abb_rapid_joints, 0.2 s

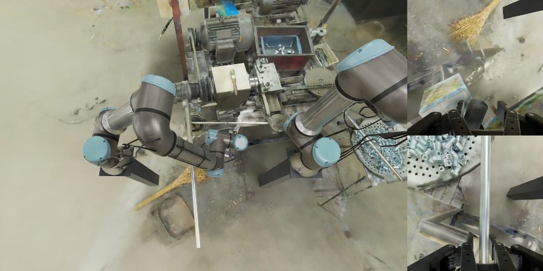R joints 31 -88 136 -139 -90 -88, 306 -751 826, 0 0 -100, -49 87 0, 26. L joints -6 -45 100 -128 -70 -83, 172 -69 670, 37 24 -89, 20 92 34, 56. Camera -237 12 1846, 34 2 -94, 1 -100 -2
T_ROB_R: MoveAbsJ [30.9,-87.7,136.3,-138.5,-90.1,-88.4], vmax, fine, tool0;
T_ROB_R: g_MoveTo 26.4;
T_ROB_L: MoveAbsJ [-5.6,-44.8,100.2,-128.3,-69.8,-82.8], vmax, fine, tool0;
T_ROB_L: g_MoveTo 55.7;

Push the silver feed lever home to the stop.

T_ROB_R: MoveAbsJ [31.0,-84.8,133.0,-138.1,-90.1,-94.8], vmax, fine, tool0;
T_ROB_R: g_MoveTo 25.9;
T_ROB_L: g_MoveTo 55.5;
